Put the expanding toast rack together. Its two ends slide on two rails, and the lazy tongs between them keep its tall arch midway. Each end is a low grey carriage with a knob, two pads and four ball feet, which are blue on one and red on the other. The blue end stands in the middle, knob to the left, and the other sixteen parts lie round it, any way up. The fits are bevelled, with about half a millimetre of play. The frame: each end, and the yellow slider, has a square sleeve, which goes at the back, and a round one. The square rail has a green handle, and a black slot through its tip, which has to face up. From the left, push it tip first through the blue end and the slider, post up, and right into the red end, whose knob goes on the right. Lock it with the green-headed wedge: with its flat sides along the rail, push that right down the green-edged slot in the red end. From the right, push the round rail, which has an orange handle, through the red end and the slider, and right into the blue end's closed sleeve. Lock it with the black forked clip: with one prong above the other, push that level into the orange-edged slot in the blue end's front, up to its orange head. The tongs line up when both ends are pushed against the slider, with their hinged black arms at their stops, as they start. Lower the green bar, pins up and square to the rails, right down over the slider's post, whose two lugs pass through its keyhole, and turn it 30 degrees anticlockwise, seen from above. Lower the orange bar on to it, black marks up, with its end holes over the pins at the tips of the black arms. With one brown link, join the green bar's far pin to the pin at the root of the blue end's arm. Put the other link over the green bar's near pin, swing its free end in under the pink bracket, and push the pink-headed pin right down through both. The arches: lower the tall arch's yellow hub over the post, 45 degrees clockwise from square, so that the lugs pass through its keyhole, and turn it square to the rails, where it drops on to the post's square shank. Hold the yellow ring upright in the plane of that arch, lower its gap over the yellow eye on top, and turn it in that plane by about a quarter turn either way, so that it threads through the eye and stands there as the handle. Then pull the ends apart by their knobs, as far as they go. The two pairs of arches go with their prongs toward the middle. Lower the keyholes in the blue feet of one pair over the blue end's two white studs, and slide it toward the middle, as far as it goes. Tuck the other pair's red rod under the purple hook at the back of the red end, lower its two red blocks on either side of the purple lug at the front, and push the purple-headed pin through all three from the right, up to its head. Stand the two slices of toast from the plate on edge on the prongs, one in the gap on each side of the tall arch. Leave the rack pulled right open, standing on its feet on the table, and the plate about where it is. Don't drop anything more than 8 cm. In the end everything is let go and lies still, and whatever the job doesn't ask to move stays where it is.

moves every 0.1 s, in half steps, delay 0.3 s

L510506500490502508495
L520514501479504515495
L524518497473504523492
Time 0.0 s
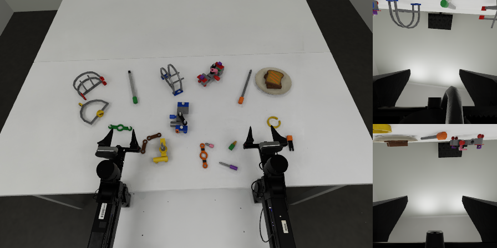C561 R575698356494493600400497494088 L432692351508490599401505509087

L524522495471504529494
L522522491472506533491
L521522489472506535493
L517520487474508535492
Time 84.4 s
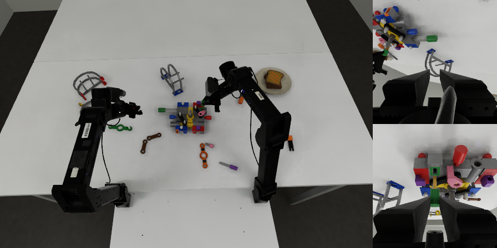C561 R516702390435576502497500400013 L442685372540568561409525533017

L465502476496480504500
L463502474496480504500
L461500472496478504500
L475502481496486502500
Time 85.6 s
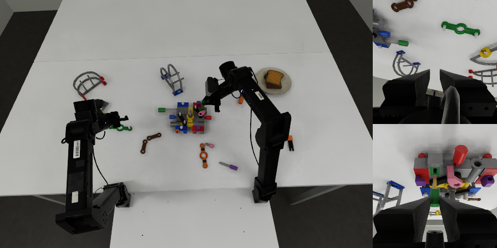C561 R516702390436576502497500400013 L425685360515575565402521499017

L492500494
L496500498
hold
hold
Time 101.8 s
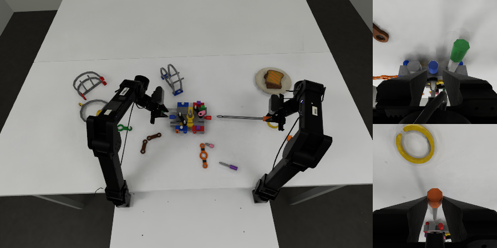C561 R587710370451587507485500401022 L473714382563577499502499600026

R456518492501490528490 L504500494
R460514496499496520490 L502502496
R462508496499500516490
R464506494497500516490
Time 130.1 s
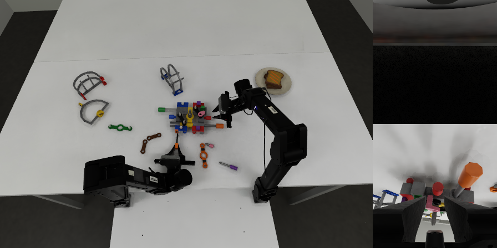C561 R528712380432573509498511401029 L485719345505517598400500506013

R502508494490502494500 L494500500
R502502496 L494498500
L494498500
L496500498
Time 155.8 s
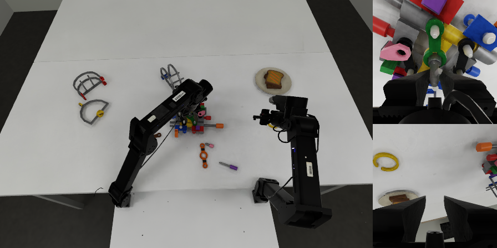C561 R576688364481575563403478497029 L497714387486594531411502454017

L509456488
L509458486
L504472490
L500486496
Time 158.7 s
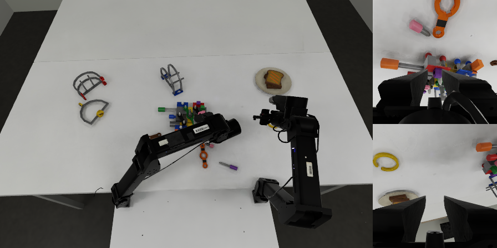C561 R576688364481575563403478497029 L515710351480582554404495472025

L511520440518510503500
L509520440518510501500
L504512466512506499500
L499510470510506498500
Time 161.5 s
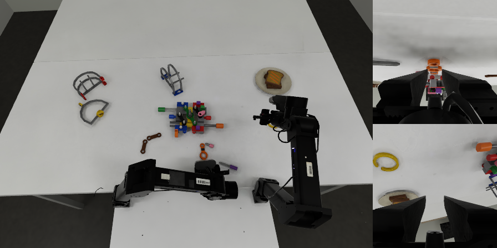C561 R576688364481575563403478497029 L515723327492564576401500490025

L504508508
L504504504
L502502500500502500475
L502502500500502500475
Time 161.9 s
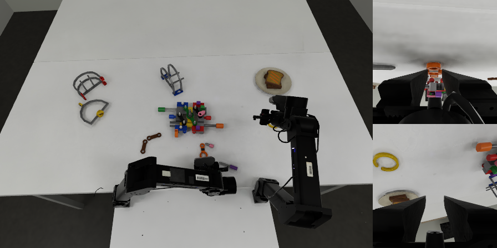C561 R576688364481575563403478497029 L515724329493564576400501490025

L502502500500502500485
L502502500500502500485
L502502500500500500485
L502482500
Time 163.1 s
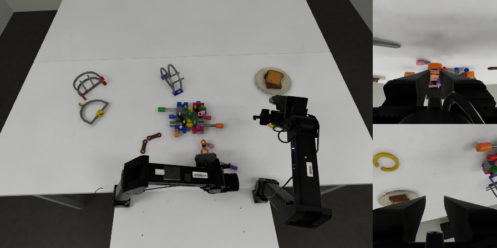C561 R576688364481575563403478497029 L516715329494564577400501491015

L499480518492502502490
L500462536484506503490
L498450546482508501490
L496450542482512503490
L494452538482516503490
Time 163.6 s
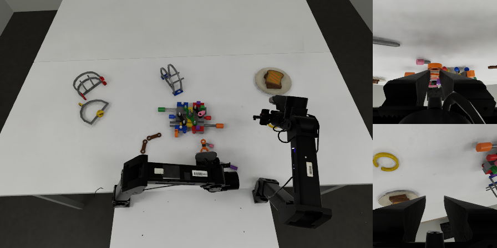C561 R576688364481575563403478497029 L516711332494567574400500492015

L492450538484516501490
L490450538488518499490
L490450538490518498490
L490452540492522496490
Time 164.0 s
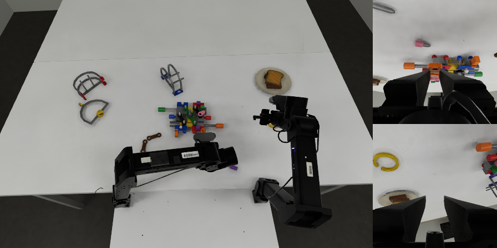C561 R576688364481575563403478497029 L514701342498575566400499498015

L490454544492524494490
L490466552496528494490
L491474556498530492490
L491492560502532490490
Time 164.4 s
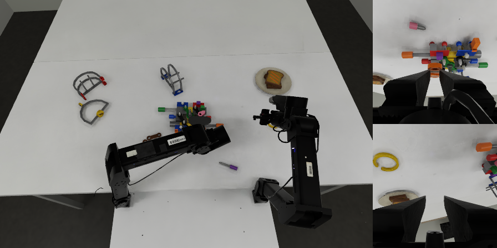C561 R576688364481575563403478497029 L510692350506579561400500509015

L493506560507534488490
L495516558513534489490
L495518554517532489490
L504506534512522491490
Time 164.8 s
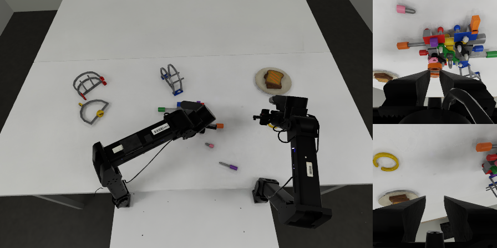C561 R576688364481575563403478497029 L505692361519579558403504525015

L503498530514520491490
L499500528516520491490
L493500530516518491490
L499496524516516493490
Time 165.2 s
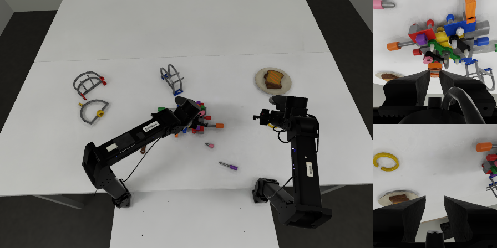C561 R576688364481575563403478497029 L502697369530574560409505540015

L503492518514516493490
L503492516512514493490
L503490514512512493490
L503490512512510493490
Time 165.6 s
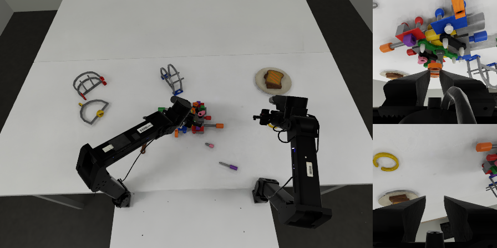C561 R576688364481575563403478497029 L498699373535570562412502547015

L501490512512510493490
L501490512512510493490
L506488510510508494490
L510486506508506494490
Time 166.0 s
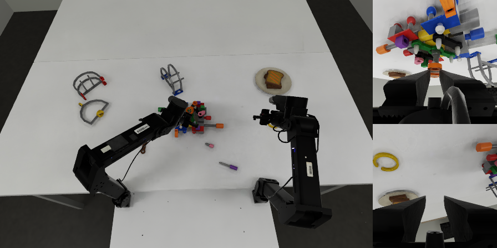C561 R576688364481575563403478497029 L496700374538567564414501551015

L512486505504504494490
L512486503504504494490
L512486503504504494490
L510488502504504494490
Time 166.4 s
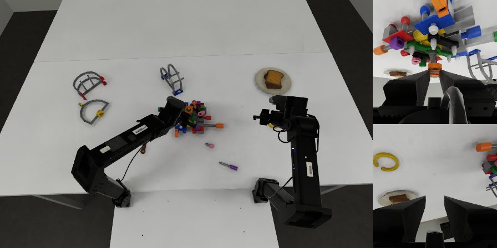C561 R576688364481575563403478497029 L495700375539565565415499552015

L508490502502502494490
L504494502
L502496500
hold
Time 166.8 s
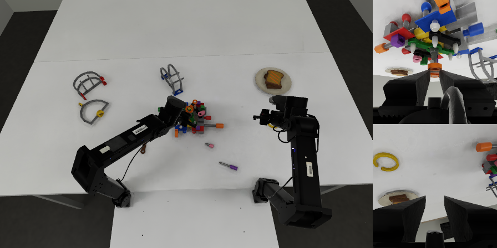C561 R576688364481575563403478497029 L497699376541564565416500553015

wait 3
L500510500
L500522500502500498490
L500524500
L500518500
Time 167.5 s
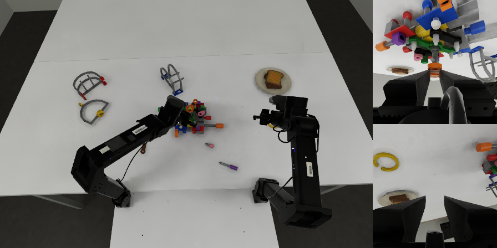C561 R576688364481575563403478497029 L497699376542563565416501554015

L500512502
L500516500
L500518500
L500520500
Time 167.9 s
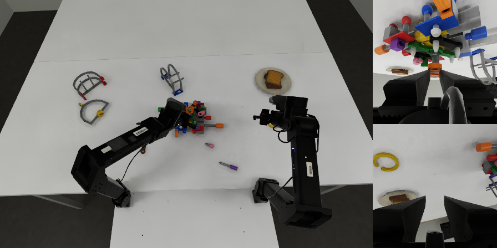C561 R576688364481575563403478497029 L497702376543562566416501554015

L500520500
L500520500
L500520500
L500520500
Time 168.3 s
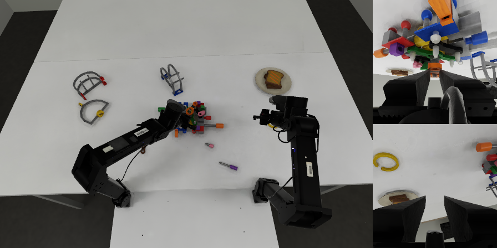C561 R576688364481575563403478497029 L497705376543562566416501554015

L500518500
L500518500
L500518500
L500518500
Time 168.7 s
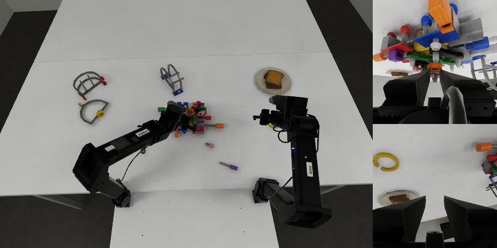C561 R576688364481575563403478497029 L497708376543562566416501554015

L500518500
L500518498
L500518498
L498522498
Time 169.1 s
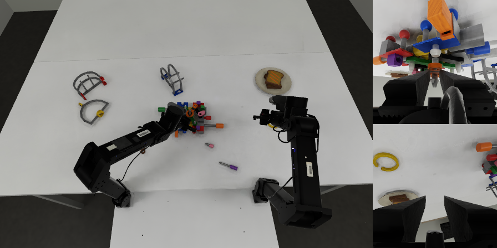C561 R576688364481575563403478497029 L497710376543561566416501554015

L498520498
L498518496
L496518496
L496516496
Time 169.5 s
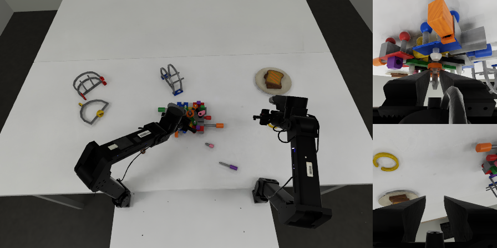C561 R576688364481575563403478497029 L497710376544561567416501554015

L496518496496500504490
L496518496496500504490
L496516496
L496516496496500506490
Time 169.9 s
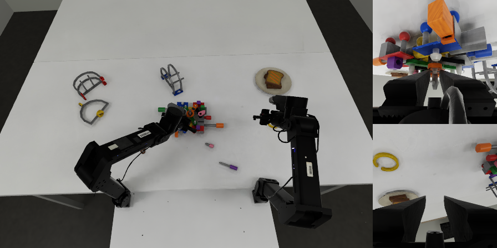C561 R576688364481575563403478497029 L497710376544560567416501554015

L496516496496500506490
L496514496496500504490
L496514494
L496514494
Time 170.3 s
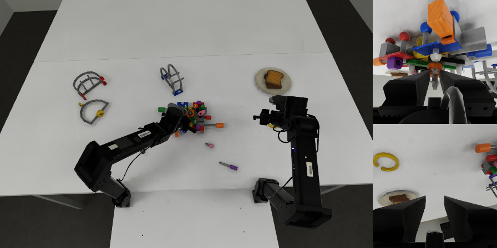C561 R576688364481575563403478497029 L497710376543560567416501554015

L496512496
L496512496
L496514494
L496514496
L496512496
L496512494
L498506498498500502514
L500500500500500500511
L494490490500500500507
L489470483
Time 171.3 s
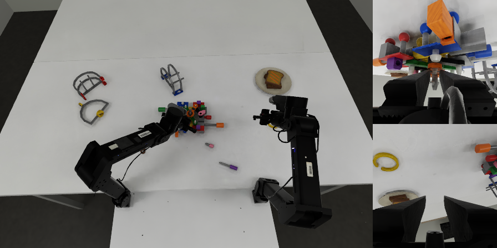C561 R576688364481575563403478497029 L497712376543561567416501554021

L485464477
L487462477
L493472486
L498482496
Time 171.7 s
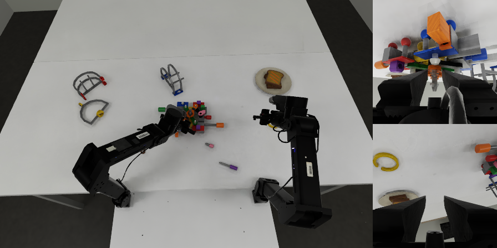C561 R576688364481575563403478497029 L495710373543562566416501554025

L500488502
L502486504
L502484504
L502486504
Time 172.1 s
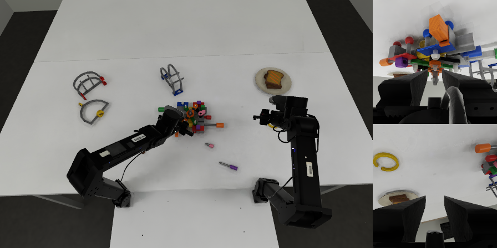C561 R576688364481575563403478497029 L494708371543562566416501554025

L502488504
L502492502
L502494502
hold
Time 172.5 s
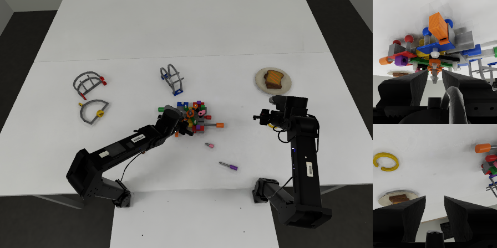C561 R576688364481575563403478497029 L494707371543561566416501554025

hold
hold
hold
L486486501497504512500
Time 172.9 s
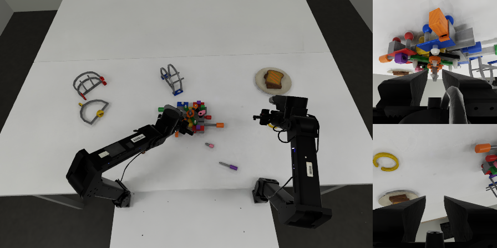C561 R576688364481575563403478497029 L494706371543561567416501554025

L474472505493510522500
L460480500488516531500
L450498494484520537500
L447524485482522539500
L447540483480522537500
L447550481478524535500
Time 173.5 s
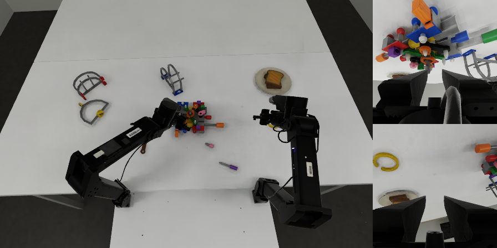C561 R576688364481575563403478497029 L487701373536571560421489560025

L447548479476526533500
L447544475475528529500
L449542472475530527500
L450538468473530523500
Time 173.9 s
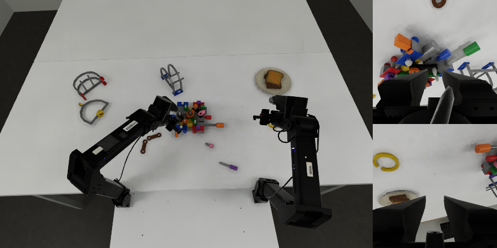C561 R576688364481575563403478497029 L476708371526585546433482572025

L452532466473530521500
L469522472479520511500
L475518471480520507500
L475516471480520507500
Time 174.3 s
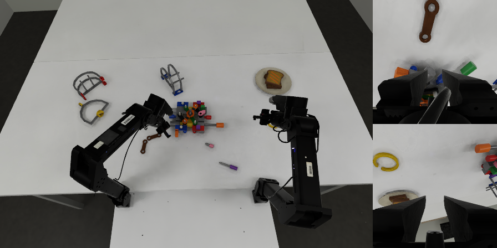C561 R576688364481575563403478497029 L468713368520593531446484583025

L473516471480518507500
L479512475484514505500
L485508477486512501500
L489508477486512499500
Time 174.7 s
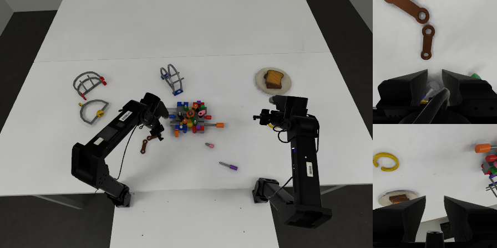C561 R576688364481575563403478497029 L462716364517596520456489589025

L489508477486510499500
L489508477486510499500
L489506479486510499500
L491506480486510499500
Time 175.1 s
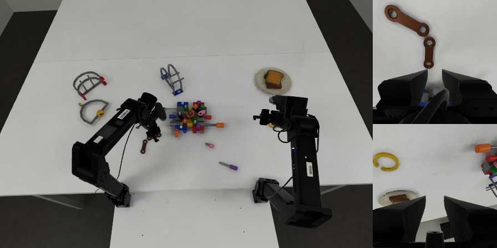C561 R576688364481575563403478497029 L460717362517598514461494592025

L495504482490506500500
L499504484492504500500
L501504488494502498500
L501502488494502498500
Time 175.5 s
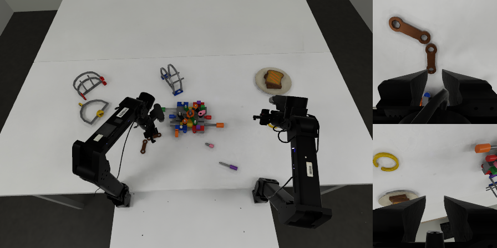C561 R576688364481575563403478497029 L458717360516598509465497594025

L501502488494502498500
L501502488494502498500
L500502490
L500502494
hold
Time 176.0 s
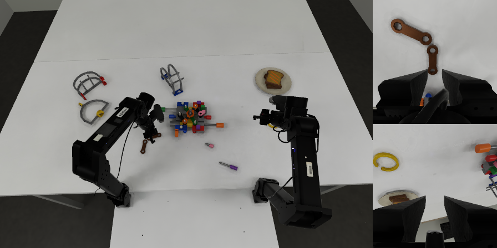C561 R576688364481575563403478497029 L458717360516598507466499594025

hold
hold
R485494517496490496500 L492490504502488498500
R468488535492480492500 L482482509504478494500
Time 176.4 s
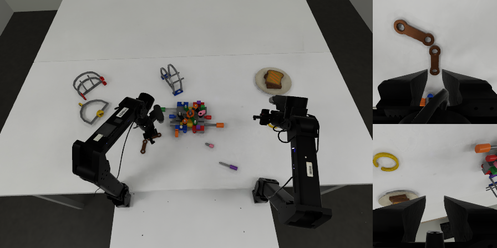C561 R576688364481576563402478497029 L458717359517598506466500594025

R456488544491472488495 L473472511508468490500
R452492542491470486495 L469468513509462488500
R448494540491470486494 L469466513511460488500
R448498538491470486500 L469468513511460488500
R446504535493470486495 L469468511511460488500
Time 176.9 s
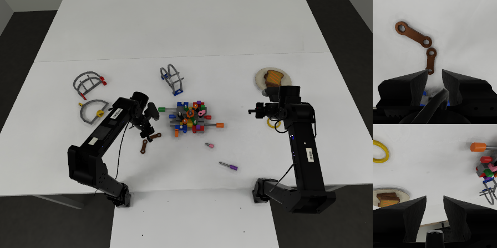C561 R567685373477581554403484482024 L452712361520597515448498585025

R442506533493472486500 L469468511511460486500
R440508531493472486495 L469466511511460486500
R441510529493472486500 L470466509511460486500
R441514525493474486500 L468466506511462486500
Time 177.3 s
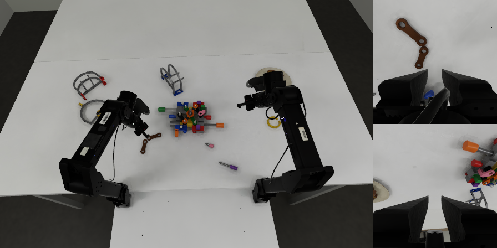C561 R556685381474585546407491464018 L446706362522594526428498569025

R439516521493474486500 L466464506511462486500
R437520517493474488495 L466464504513462487500
R437522515495474488495 L468464504513460485500
R437524513495474488500 L468466502513460485500
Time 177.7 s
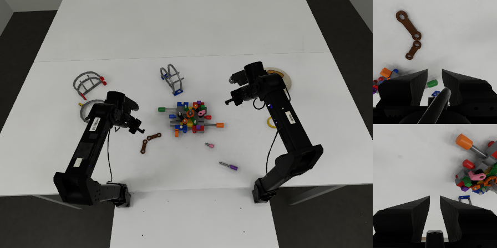C561 R545687386474588539413497450016 L440701362522591536415500553025

R435524511495474486500 L466466502513462485500
R438526507495476486500 L466464498515462485500
R438530503495476488500 L466464498515462485500
R438530501495476488500 L466464496515462485500
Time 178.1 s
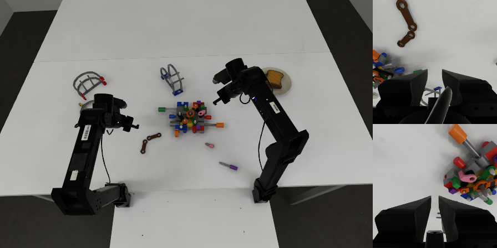C561 R531691389475592531424502435011 L433694361520585549404507528025

R438532499495476488500 L466464496515462485500
R462522496496484492500 L480476499510476490500
R468522494496488492495 L484480501510482492500
R464520494498486492495 L482480499510482492500
